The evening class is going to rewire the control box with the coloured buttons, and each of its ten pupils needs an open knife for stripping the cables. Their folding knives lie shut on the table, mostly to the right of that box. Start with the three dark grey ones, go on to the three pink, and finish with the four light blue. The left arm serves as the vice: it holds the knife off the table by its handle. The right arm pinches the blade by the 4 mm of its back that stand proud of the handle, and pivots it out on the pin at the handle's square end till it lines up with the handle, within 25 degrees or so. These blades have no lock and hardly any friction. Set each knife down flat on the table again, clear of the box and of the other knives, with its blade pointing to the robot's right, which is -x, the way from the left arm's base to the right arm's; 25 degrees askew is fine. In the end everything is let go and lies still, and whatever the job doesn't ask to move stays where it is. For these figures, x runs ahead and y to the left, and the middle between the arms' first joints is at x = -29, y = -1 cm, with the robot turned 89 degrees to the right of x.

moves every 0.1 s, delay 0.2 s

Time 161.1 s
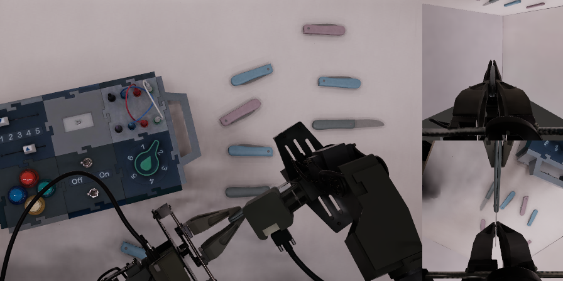C582 R550666252499600498446501584003 L531663238584502554446501584008

R498511496496500498500
R499506496497500499518
R499503498499500499518
R500502498499501499511
R500501498
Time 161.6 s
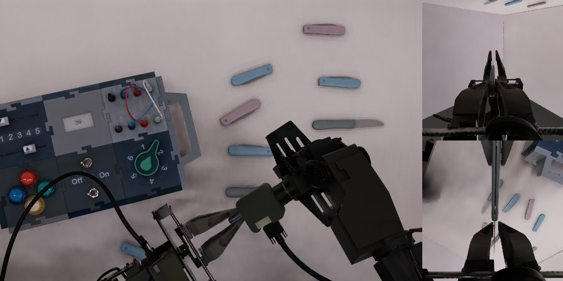C582 R549671252501600493446506584014 L531663237585501553447501585008

R500501498
R501500498
hold
R498490497502500500527
R496480496504500501527
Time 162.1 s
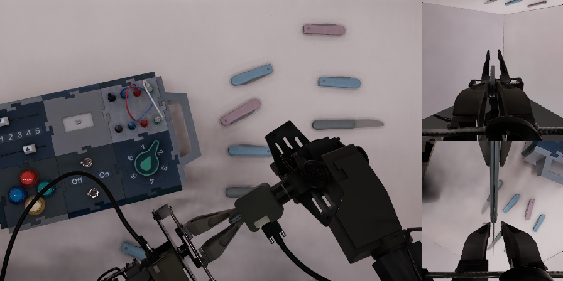C582 R549671252501600493446507584020 L531663237585501553447501585008

R488470492507500502516 L500500500518499511493
R483466488507501502500 L500500501535499520493
R484475490505500502500 L501499499531500518493
R484486487 L501499498532501518493
R482492487 L501499499533500519493
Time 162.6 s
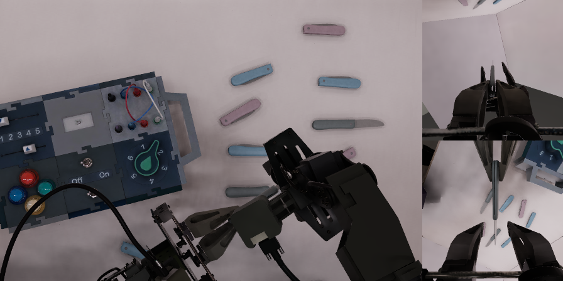C582 R545662249499600500446499584046 L530663238584501555448472580008

R481494486 L501499498533501518493
R485501488498500499500 L501499499531501517493
R490505491497501498500 L501498498529501516493
R493507493497501498500 L500499500525500514493
R495508494497500498500 L500499500521500512493
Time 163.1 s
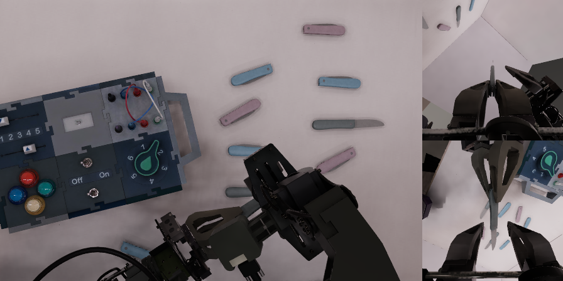C582 R538660244498600501446498584046 L530663238584500555465423554008

R497507495498500498500 L501499500515500508493
R498507496497500498500 L500499500519500511493
R499509496497500498500 L500499500526500514493
R499510496497500497500 L500499500530500517493
R500507497498501498500 L500499500523500512493
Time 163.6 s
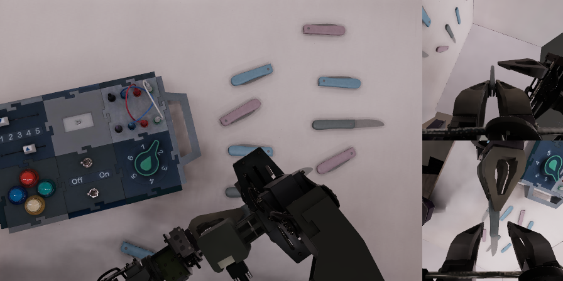C582 R535662243500600498446502584046 L530663238584500555484404524008

R500505497 L500498501511500506493
R501503498 L500499500503500502493
R502503498
R501503498
R502502498 L501497500
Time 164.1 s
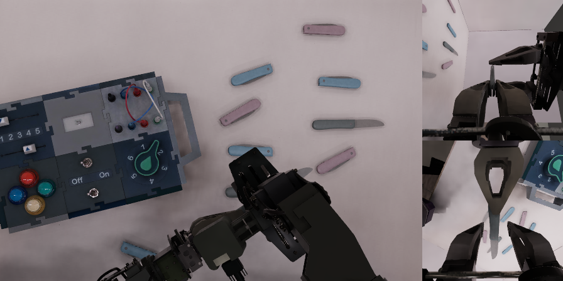C582 R535664243501600496446504584046 L530664238584500555499400500008

R502502497 L500497500
R502501498
R502502497
R502502498
R502502497 L500498501
R501502497
R502502498
R502502498
R502501498
R502502497
R502501498
R502502497
R502502497
R502501498
R501502498
R501502498
R501501498
R501501498
R501501498
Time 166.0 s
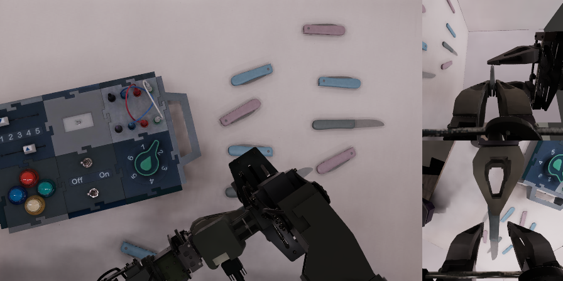C582 R535664243501600496446504584046 L530663238584499555499400500008

R501501498
R502499497501498501488
R503497496504497503488
R502496496504498502460
R501497498502499501465
R501499499501500500479
R501499499501500500482
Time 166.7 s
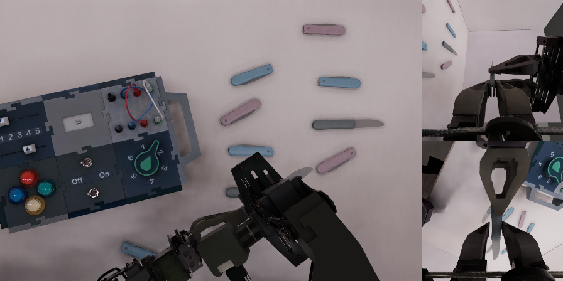C582 R535664242499600499445501583021 L530663238584499555499400500008

R502499499500499500482
R502499499500499500482
R502499499 L500500500500500500523
L500500500500500499523
R500499499 L500500500500500500517
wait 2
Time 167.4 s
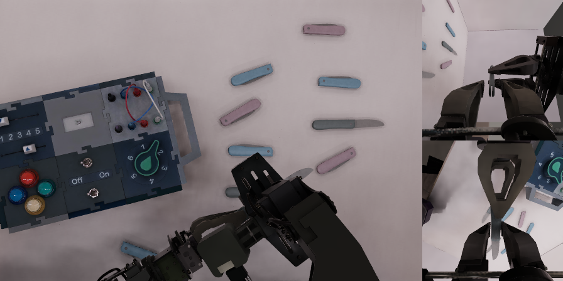C582 R535664242499600499445501583019 L530663238584499555499400500028

hold
hold
R510500502 L500501500500500500515
R519501507 L500501500500500500515
R529504507 L487501493500500500509
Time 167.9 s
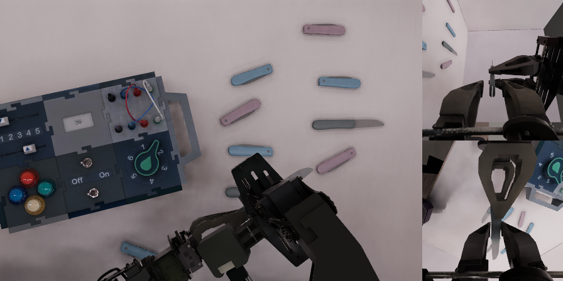C582 R536664241499600499444501583019 L530663238584499555499400500032

R534507505 L474503485
R533508503 L467502482
R535512500500506500490 L479501488
R538515497500510500490 L490501494
R540516496500512500490 L497500499
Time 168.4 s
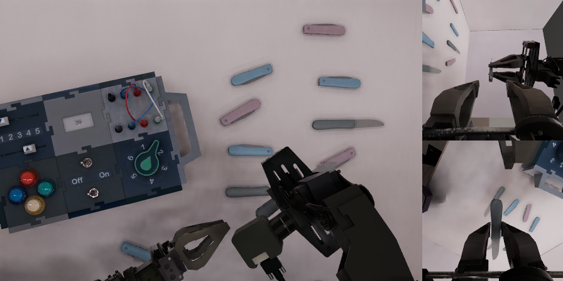C582 R547666244499600499444501583019 L523664233584499555499400500044

R529512497500508500490
R528514495500508500490
R530518492500509500490
R536521491500512500490
R527516493500509499490
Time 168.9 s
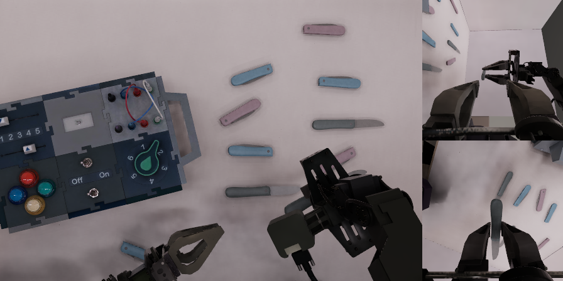C582 R561672243499600499455500590019 L522664232584499555499400500044

R525518493499509500490
R527522491499509500490
R533528489499512500490
R525521491499509500490
R522524491498509500490
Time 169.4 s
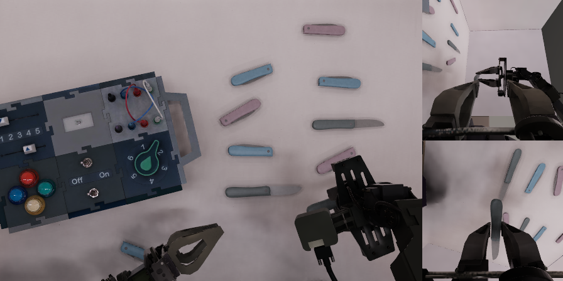C582 R574680241499600500469499595019 L521664232584499555499400500044

R521530490498510500490
R525535489499511500490
R519527490499508500490
R515529491498510500490
R512531492498511500490
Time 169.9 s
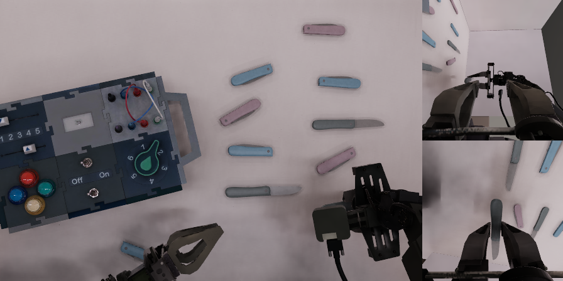C582 R585691239499600501483499599019 L521664232584499555499400500044

R512532492498511500490
R508521494499508500490
R504519494498504500490
R502518495
R502518495
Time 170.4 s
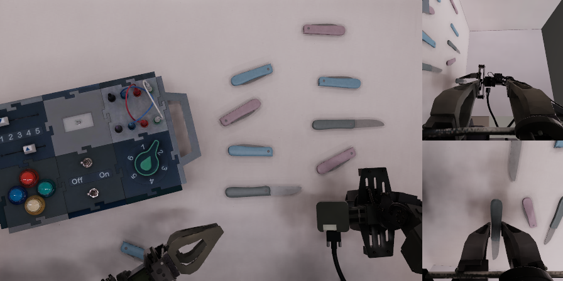C582 R589701239499600501496499600019 L521664232584499555499400500044

R502516494
R502514494
R501513494
R501511495
R500511494
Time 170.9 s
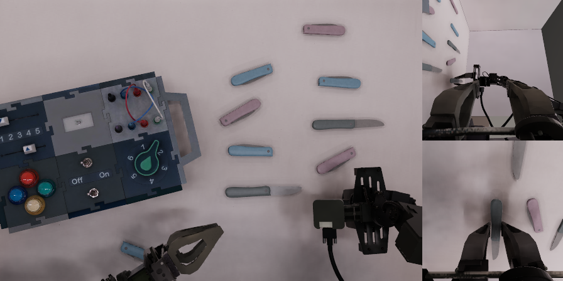C582 R590707239499600501496499600019 L521664232584499555499400500044

R500511494
R500509494
R500506494
R501503495
R500503494
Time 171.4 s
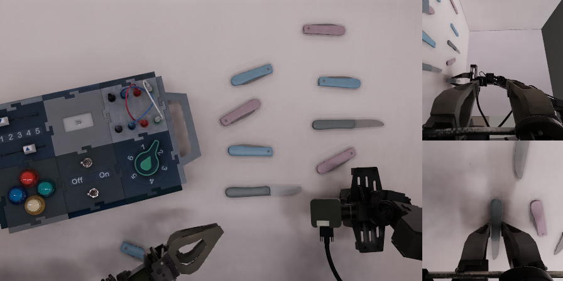C582 R590710239499600501496499600019 L521664232584499555499400500044

R501502495
R500503494
R500503494
R500502495
R500503494
R500502495
R500503494
R500503495
R500502494
R500502494
R500503494
R500503494
R500502495
R500503494
R500503494
R500502495
R500503494
R500503494
R500503494
R500502494
R500502494
R500502495499501500518
R500503494499501500518
R500503495499501500515
R500502495
R500502495
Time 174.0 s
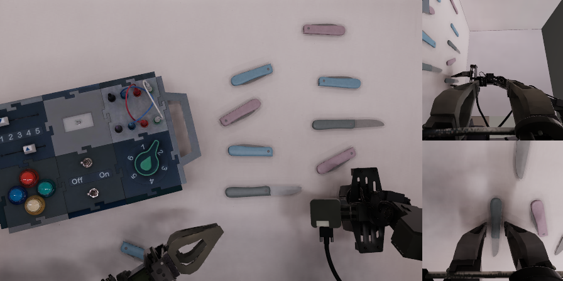C582 R590710239499600501496499600034 L521664232584499555499400500044

R500502495
R500502494
R500490494
R500478495
R501468501499494500500
R501465507499487500500
R501472522499485500524
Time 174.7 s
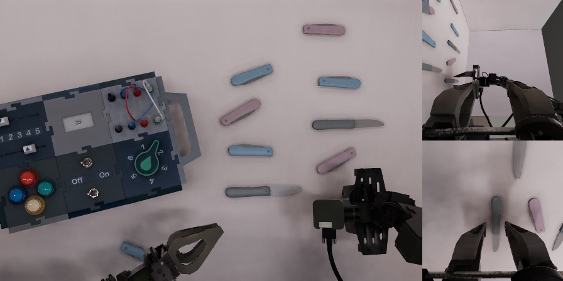C582 R590706238499600501496499600036 L521664232584499555499400500044

R501479535500486500524
R501486534500488500515
R501496534500486500500
R502502537499484500500
R501509535499482500500
